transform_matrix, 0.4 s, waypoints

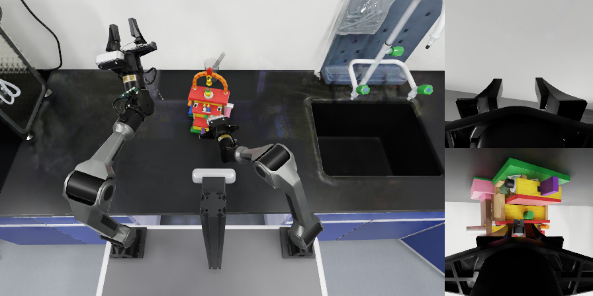R 466 -1 100, 90 29 -34, -31 95 1, 16. L 460 241 555, 81 17 57, 4 94 -33, 48. Camera -199 -12 1038, 50 -2 -87, -1 -100 2
right matrix: -0.324 -0.305 0.895 0.466 -0.093 0.952 0.291 -0.001 -0.941 0.011 -0.337 0.100; gripper: 0.016
left matrix: 0.592 0.038 0.805 0.460 -0.290 0.942 0.169 0.241 -0.752 -0.334 0.568 0.555; gripper: 0.048

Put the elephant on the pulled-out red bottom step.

right matrix: -0.324 -0.320 0.890 0.471 -0.116 0.948 0.298 0.007 -0.939 -0.006 -0.344 0.083; gripper: 0.000
left matrix: 0.591 0.038 0.806 0.460 -0.290 0.942 0.169 0.241 -0.752 -0.334 0.568 0.555
